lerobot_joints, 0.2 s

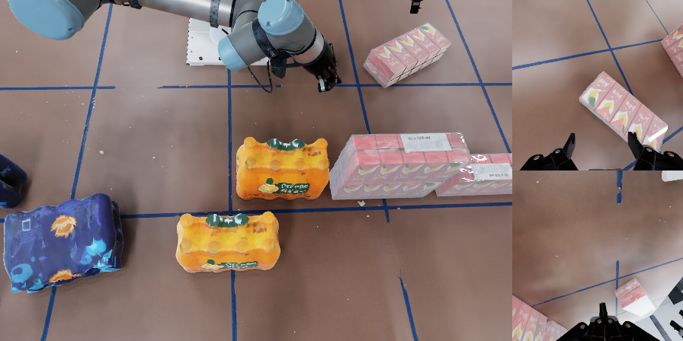R joints 17 -27 64 -46 113 -167, 291 274 125, -12 61 -79, -96 14 25, 0. L joints 62 -32 -143 -95 -51 130, 22 555 133, 29 17 -94, 91 -36 21, 88. Camera 852 -4 791, -42 7 -90, 6 100 5
{"right_j1.pos": 16.7, "right_j2.pos": -27.2, "right_j3.pos": 64.2, "right_j4.pos": -46.4, "right_j5.pos": 113.3, "right_j6.pos": -167.5, "right_grip.pos": 0, "left_j1.pos": 62.1, "left_j2.pos": -31.6, "left_j3.pos": -143.4, "left_j4.pos": -95.1, "left_j5.pos": -51.0, "left_j6.pos": 130.0, "left_grip.pos": 100}

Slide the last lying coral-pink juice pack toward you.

{"right_j1.pos": 16.8, "right_j2.pos": -27.2, "right_j3.pos": 64.2, "right_j4.pos": -46.4, "right_j5.pos": 113.2, "right_j6.pos": -167.5, "right_grip.pos": 0, "left_j1.pos": 59.4, "left_j2.pos": -31.5, "left_j3.pos": -141.0, "left_j4.pos": -103.0, "left_j5.pos": -51.3, "left_j6.pos": 97.0, "left_grip.pos": 100}
